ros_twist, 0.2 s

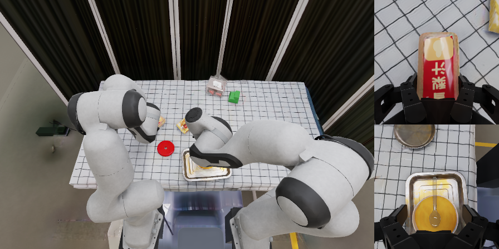R 291 -70 158, 2 -32 -95, -100 -9 1, 85. L 493 269 29, 31 -22 -93, -58 -81 -1, 56. Camera -158 36 1120, 52 3 -85, 6 -100 0

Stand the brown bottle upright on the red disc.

right_twist: {linear: {x: 0.000, y: 0.000, z: 0.000}, angular: {x: 0.00, y: 0.00, z: 0.00}}
right_gripper: {position: 0.085}
left_twist: {linear: {x: -0.001, y: -0.002, z: 0.002}, angular: {x: 0.00, y: 0.02, z: 0.00}}
left_gripper: {position: 0.016}
